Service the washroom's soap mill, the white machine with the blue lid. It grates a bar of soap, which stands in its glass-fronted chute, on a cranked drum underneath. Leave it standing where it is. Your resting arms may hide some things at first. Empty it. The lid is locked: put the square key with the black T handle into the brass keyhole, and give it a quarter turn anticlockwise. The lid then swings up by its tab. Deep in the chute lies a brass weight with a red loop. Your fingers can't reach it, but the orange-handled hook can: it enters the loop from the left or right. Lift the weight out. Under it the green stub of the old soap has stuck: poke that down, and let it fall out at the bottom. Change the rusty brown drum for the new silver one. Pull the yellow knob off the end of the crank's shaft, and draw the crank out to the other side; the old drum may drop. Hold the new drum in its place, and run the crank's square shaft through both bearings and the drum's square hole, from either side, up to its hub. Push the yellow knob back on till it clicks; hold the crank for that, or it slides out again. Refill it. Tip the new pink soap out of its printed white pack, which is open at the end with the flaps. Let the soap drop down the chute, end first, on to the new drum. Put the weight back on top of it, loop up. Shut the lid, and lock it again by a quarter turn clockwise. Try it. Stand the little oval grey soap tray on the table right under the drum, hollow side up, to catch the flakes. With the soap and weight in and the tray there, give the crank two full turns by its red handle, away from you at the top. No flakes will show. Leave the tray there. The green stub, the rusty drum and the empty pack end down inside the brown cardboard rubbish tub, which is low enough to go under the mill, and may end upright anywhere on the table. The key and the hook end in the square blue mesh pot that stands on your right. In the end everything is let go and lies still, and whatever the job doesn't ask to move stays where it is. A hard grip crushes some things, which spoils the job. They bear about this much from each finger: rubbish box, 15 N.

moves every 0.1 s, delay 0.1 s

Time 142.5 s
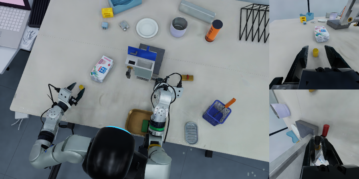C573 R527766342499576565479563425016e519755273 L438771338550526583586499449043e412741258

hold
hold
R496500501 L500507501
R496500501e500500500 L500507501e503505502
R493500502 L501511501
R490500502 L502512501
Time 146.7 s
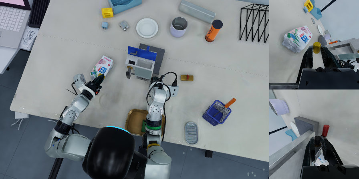C573 R523766343500576564478563425016e518754273 L465762348544536582558419504019e423752270

L543503511482491474490e552524515
L541508511484492477490
L539511512485493479490
L536514510487495482490
L534514510489496484490
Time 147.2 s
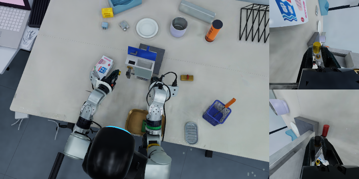C573 R523766343500576564478563425016e518754273 L481764352547539580524408531019e441761276

L523507505494498490490e527502503
L514500502498500495490e517501500
L507495501
L507495501
L509494500
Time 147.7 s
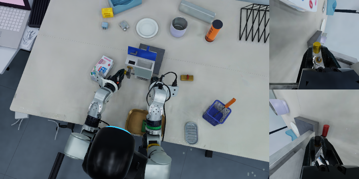C573 R523766343500576565479563425016e518754273 L487769354547541578510410542019e450761277

L509493500502502499490
L508495499
L505496499
L503497500
L501497500
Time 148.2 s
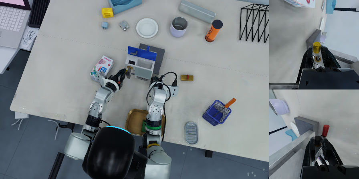C573 R523766343500576565479563425016e518754273 L489768354548541578510409541019e451761277

hold
hold
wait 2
L503500499500501500490
L506498497500502500490
L507497496500503501490
